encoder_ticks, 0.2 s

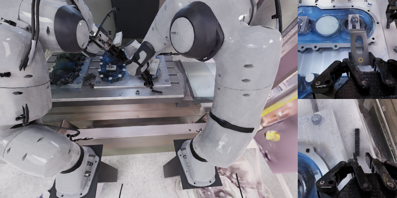R joints 35 26 -5 -118 -18 125 -34, 468 -106 32, -12 -40 -91, -96 28 1, 27. L joints -25 33 19 -101 -62 121 -62, 643 69 117, 0 -64 -77, -100 0 0, 41. Camera -112 -10 683, 58 -8 -81, -8 -100 5
2448,2345,1989,706,1843,3467,1665,27,1766,2423,2260,899,1343,3426,1339,41

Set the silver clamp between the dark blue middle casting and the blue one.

2449,2348,1987,708,1840,3467,1667,27,1766,2428,2259,901,1341,3429,1341,1
